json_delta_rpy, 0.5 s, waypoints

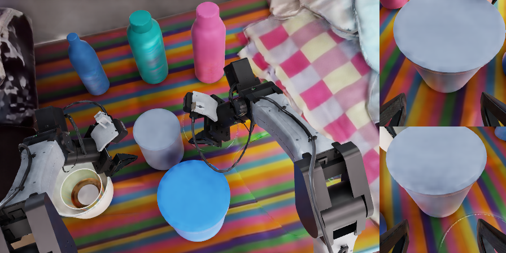R 399 56 131, 0 78 -63, 100 0 1, 70. L 354 228 124, 41 -65 -64, -85 -53 -1, 76. Camera 1 0 880, 47 8 -88, 3 -100 -7

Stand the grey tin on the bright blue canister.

{"right": {"position": {"x": -0.8, "y": 3.6, "z": -14.5}, "rotation": {"roll": -1.5, "pitch": 1.1, "yaw": -0.6}}, "left": {"position": {"x": -0.4, "y": -0.7, "z": -7.2}, "rotation": {"roll": 0.0, "pitch": 1.5, "yaw": 0.0}, "grip": 0.77}}
